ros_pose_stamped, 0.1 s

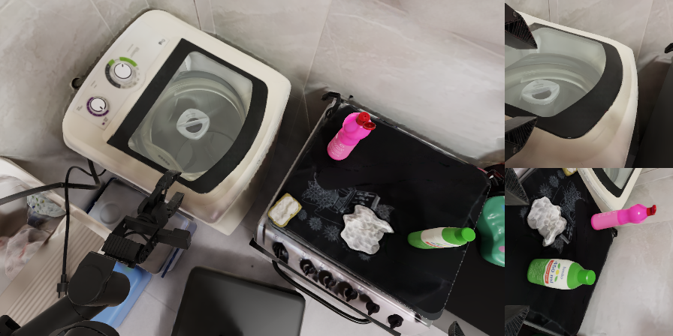R 268 -445 246, 77 29 -57, 36 -93 1, 108. L 379 280 56, 83 -10 -54, -55 -11 -83, 82. Camera 246 20 899, 27 8 -96, 28 -96 0
right_pose: {position: {x: 0.2677, y: -0.4446, z: 0.2460}, orientation: {x: -0.870, y: -0.166, z: -0.456, w: 0.081}}
right_gripper: {position: 0.1080}
left_pose: {position: {x: 0.3791, y: 0.2798, z: 0.0558}, orientation: {x: -0.638, y: 0.604, z: -0.382, w: 0.286}}
left_gripper: {position: 0.0820}

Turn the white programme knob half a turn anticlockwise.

left_pose: {position: {x: 0.3802, y: 0.2784, z: 0.0713}, orientation: {x: -0.676, y: 0.559, z: -0.393, w: 0.274}}
left_gripper: {position: 0.0824}
